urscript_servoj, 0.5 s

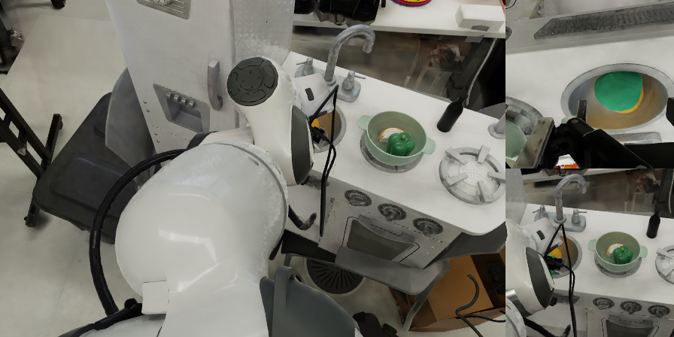R joints 23 33 -37 -113 3 162 35, 695 -182 322, 34 -34 -88, 69 73 -1, 79. Camera 207 12 1034, 51 -11 -86, -21 -98 0
servoj([0.4089, 0.5836, -0.6524, -1.9663, 0.0523, 2.8307, 0.6120])
rq_move(29)

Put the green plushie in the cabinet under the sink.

servoj([0.3781, 0.5904, -0.6256, -1.9259, 0.0523, 2.7992, 0.6075])
rq_move(30)
